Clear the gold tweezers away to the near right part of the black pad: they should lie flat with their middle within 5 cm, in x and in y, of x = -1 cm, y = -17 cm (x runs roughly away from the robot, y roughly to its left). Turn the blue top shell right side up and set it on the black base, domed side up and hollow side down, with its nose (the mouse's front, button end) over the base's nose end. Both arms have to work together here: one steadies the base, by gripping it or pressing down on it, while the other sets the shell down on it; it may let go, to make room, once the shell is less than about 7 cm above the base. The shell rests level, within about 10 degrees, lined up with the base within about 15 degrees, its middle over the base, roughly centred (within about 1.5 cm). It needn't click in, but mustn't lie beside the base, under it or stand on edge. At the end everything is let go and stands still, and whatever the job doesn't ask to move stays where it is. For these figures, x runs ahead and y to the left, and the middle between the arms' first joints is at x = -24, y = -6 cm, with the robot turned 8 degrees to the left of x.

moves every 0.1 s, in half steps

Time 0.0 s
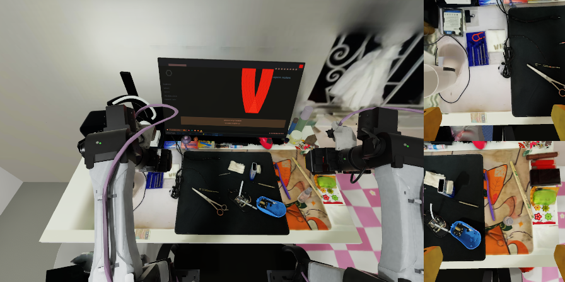C550 R589625335501587548600500499095 L455626335500589546600501498094

L522526505496520504482
L542550511492540510482
L560570515488556514472
L562568521492564516481
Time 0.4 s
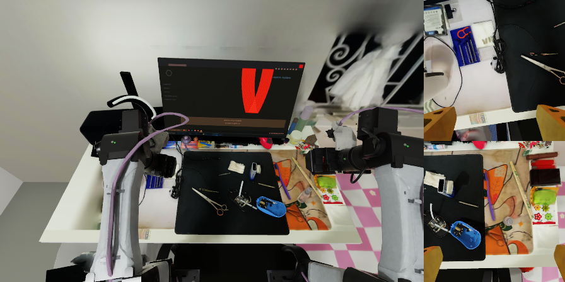C550 R589625335501587548600500499095 L462635336505592539598503480064

L561566525494566518472
L561568527494566518481
L561570527494566518472
L561572527494568518481
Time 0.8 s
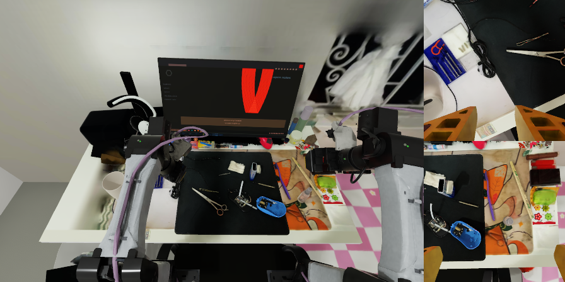C550 R589625335501587548600500499095 L472647338510595530585508448027

L561570527492568518490
L561572527492568516500
L561572525492568516500
L560574521492568516500
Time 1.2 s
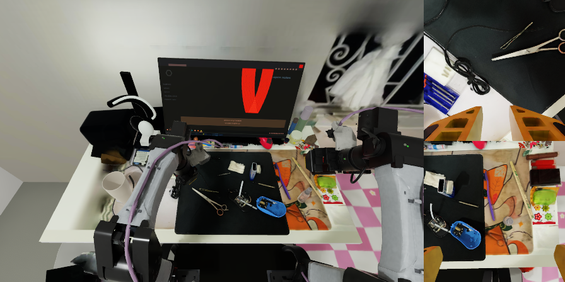C550 R589625335501587548600500499095 L480658341511597521565509425022

L560574521492568516500
L560576521490568516500
L558576519490568516500
L558576517488568516500
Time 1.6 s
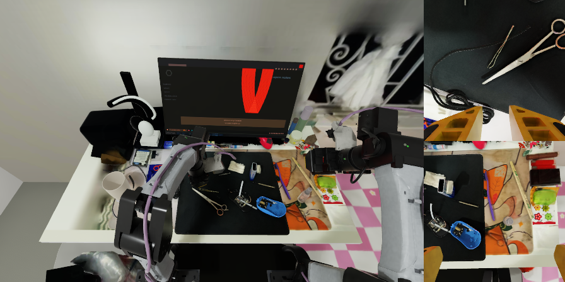C550 R589625335501587548600500499095 L491672344508599510531506405022

L552574517490570516500
L548570519490570514500
L534562517492564512500
L524556513494560512500
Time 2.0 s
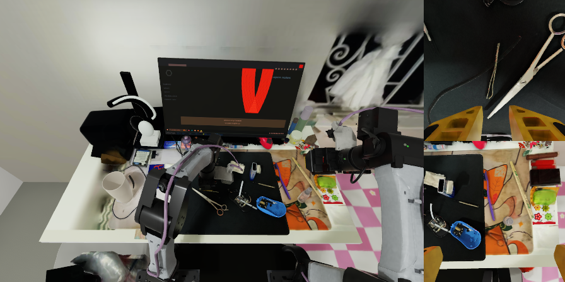C550 R589625335501587548600500499095 L498686346503600501499501400022

L510540508496548508500
L506528506496536506500
L502514502496524504500
L502506498496514502500
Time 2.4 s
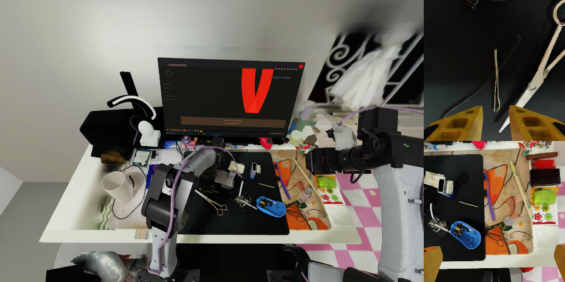C550 R589625335501587548600500499095 L499690348500600500483500401022

L502500498496508502500
L504498496496506502500
L504498496
L504498496
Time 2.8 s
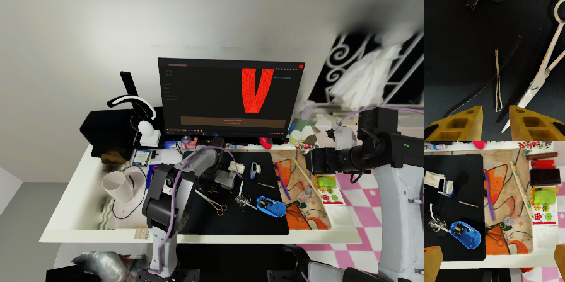C550 R589625335501587548600500499095 L499690348499600500481500402022

L502500494
L498500492
L498500492
L498500494
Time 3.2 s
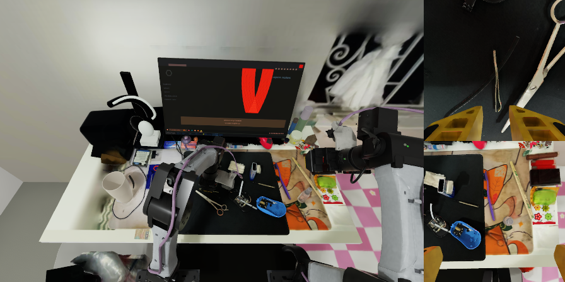C550 R589625335501587548600500499095 L499690348499600499479499402022

hold
hold
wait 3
L500516500
L500530500502498498500
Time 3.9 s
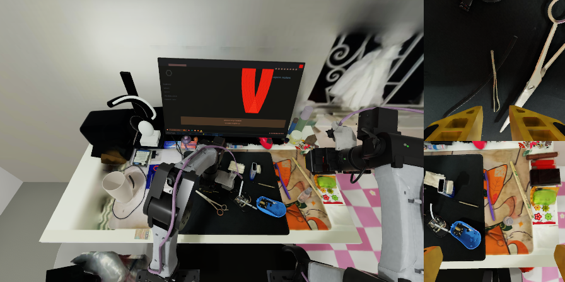C550 R589625335501587548600500499095 L499690347498600498479498402022

L500542500
L500548500
L502540502
L502534504502498498495
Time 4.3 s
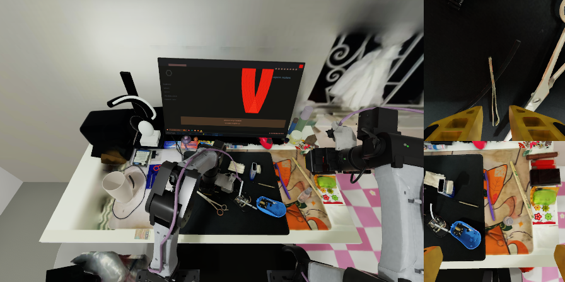C550 R589625335501587548600500499095 L499696347498600498479498402021

L502528504504498498495
L500528502
L500528498
L500528498
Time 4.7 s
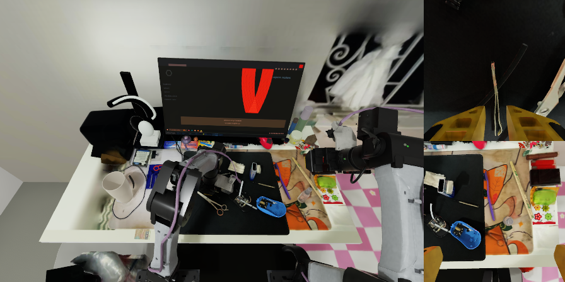C550 R589625335501587548600500499095 L499699347499600499479499402018

L500528498
L500522498
L500516498500498498495
L500512498500498498495
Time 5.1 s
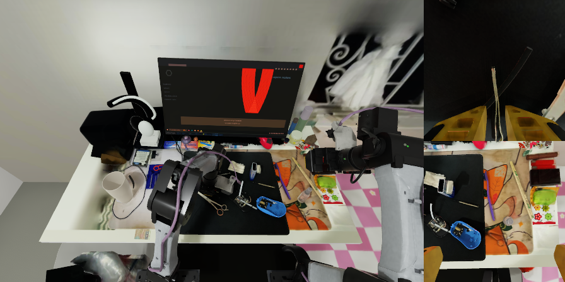C550 R589625335501587548600500499095 L499701348499600499479499402015

L500510498500500498493
L498510498500498498494
L498510496500498498495
L498508496500498500495
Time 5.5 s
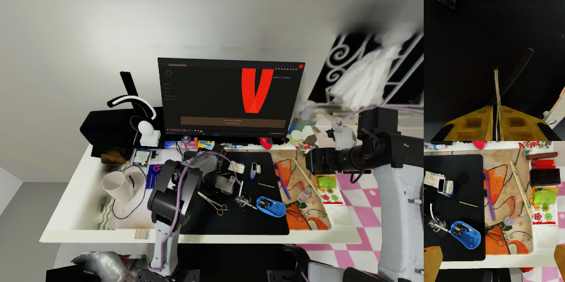C550 R589625335501587548600500499095 L499701348499600499479499402005

L500506496498500500495
L500506496
L498506496
L500506496500500500506
L500506496
L500506496
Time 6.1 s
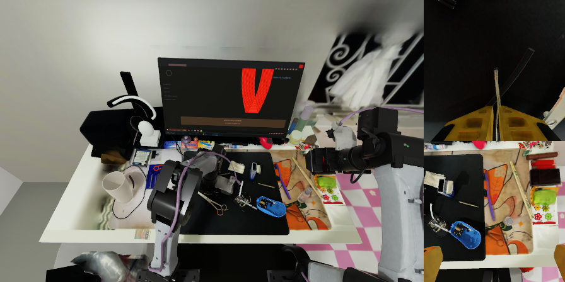C550 R589625335501587548600500499095 L499701348499600500479500402004

L498506496
L498506496
L498506496
L498506496
L498506496
L498506496
L500506496
L500506496
L500506496
L498506496
R506494518502502514500 L512488488
R511490536507506526500 L525470477
R513484550509506536500 L547458463498508500500
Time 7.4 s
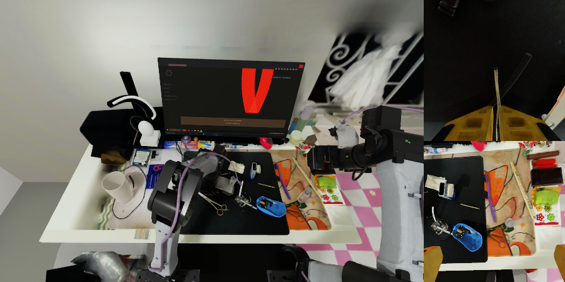C550 R591626338497588548600505496095 L501701346499600500478499402004

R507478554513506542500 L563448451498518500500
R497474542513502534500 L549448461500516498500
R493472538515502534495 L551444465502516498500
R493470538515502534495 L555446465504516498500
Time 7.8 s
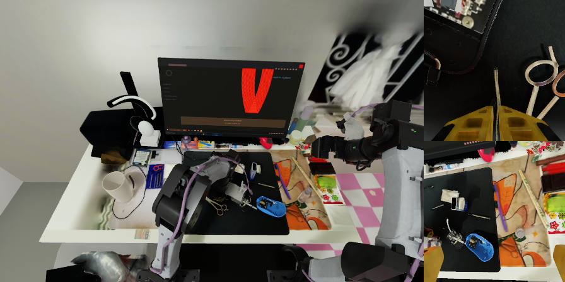C550 R593624344486584552598521493092 L510699339498600497467496406004

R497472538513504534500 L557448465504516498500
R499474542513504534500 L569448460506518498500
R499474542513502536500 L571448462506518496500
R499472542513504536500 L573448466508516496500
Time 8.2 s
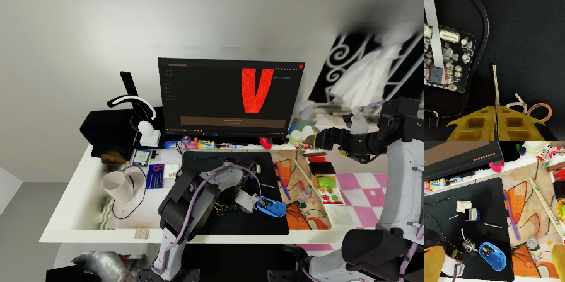C550 R595623350476580555593535490090 L520698331497600496456495410001

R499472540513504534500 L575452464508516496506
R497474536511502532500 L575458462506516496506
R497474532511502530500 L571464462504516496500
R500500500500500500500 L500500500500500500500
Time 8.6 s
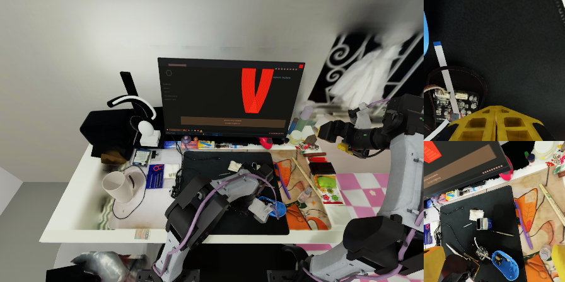C550 R596622354469575558588546489090 L531695324498600498446498416000

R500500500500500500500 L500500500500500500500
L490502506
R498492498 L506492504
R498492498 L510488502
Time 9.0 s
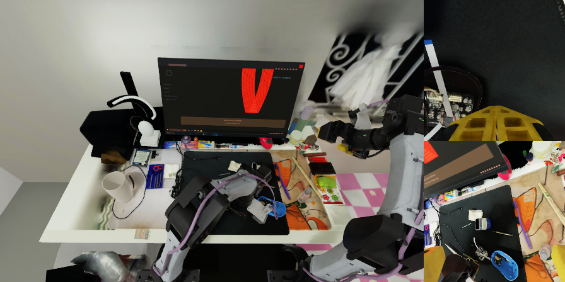C550 R597623354469575558588546487090 L530697324498600497447496415000

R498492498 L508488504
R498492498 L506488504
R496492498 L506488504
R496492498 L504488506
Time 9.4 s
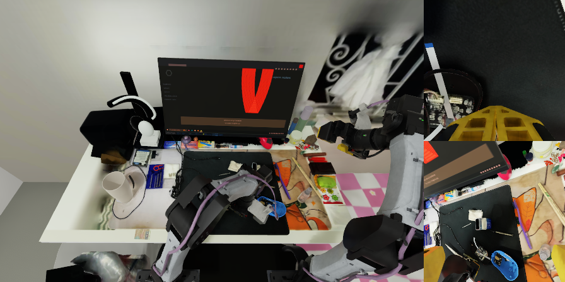C550 R597623354469575558588546487090 L531697324498600497446497416000

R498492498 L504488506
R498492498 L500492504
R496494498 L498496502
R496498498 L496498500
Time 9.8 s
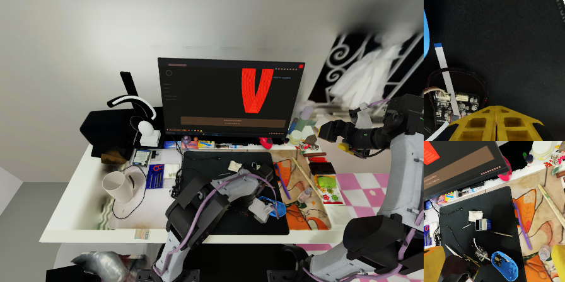C550 R597622355469575559588546488090 L531695324499600498446498416000

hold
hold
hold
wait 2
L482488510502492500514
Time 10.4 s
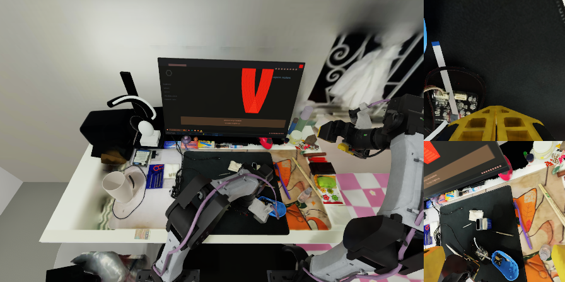C550 R597622354469575558588546488090 L531695324498600498446497416002

L468480521502486500509
L466478521502484500500
L463476523502482498505
L466478519502484498507
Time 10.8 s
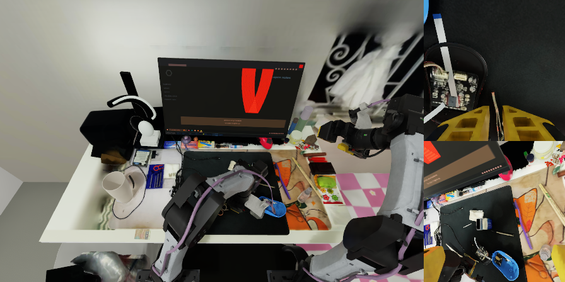C550 R597622354469575558588546488090 L527694328498600498451497413013

L468482517502486498505
L470488513502488500500
L472490509502490500500
L478492505500492500500
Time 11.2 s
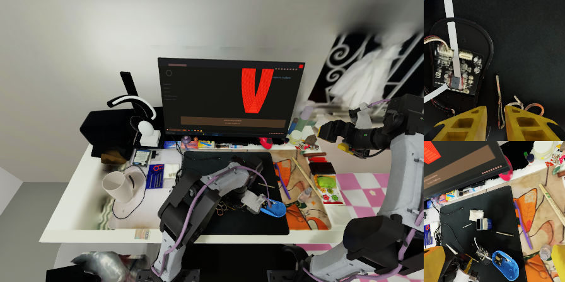C550 R597622354469575559588546488090 L524692330498600499455498411015

L476492503500492500500
L476494503500492500500
L474494505500492500500
L476496503500494500500
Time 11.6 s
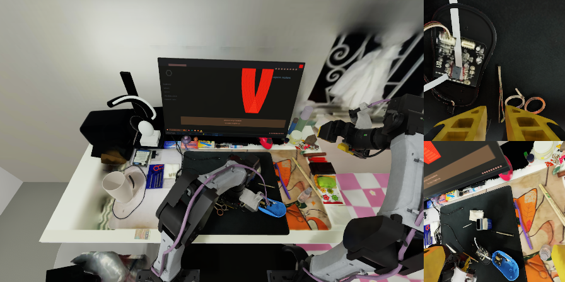C550 R597622354469575559588546488090 L522692332498600499458499409015

L480498498
L486498494
L488496494
L490496494
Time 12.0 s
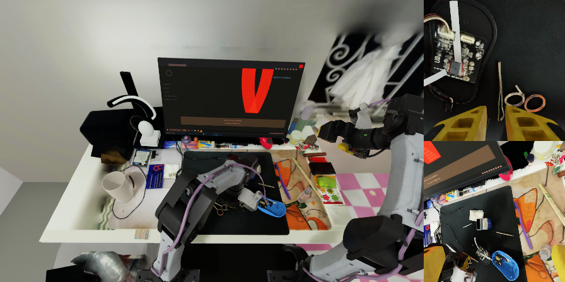C550 R597622354469575559588546488090 L521692332498600499458498409015

L490496494
L492496496
L494498498
hold
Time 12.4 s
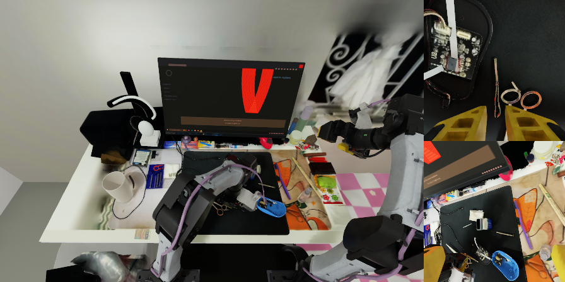C550 R597622354469575559588546488090 L520691331498600499459498409015

hold
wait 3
L506514498
L512528494500502498500
L516540494500504498500
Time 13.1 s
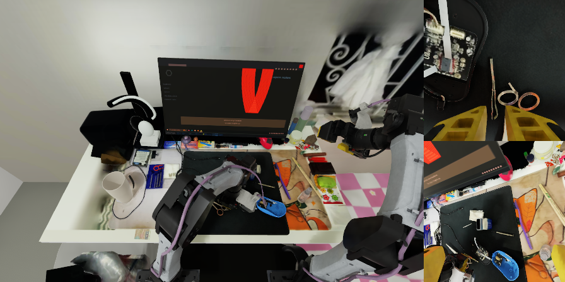C550 R597622354469575559588546488090 L519693330498600499459498409015

L520542496
L522538499
L522540499
L516542498
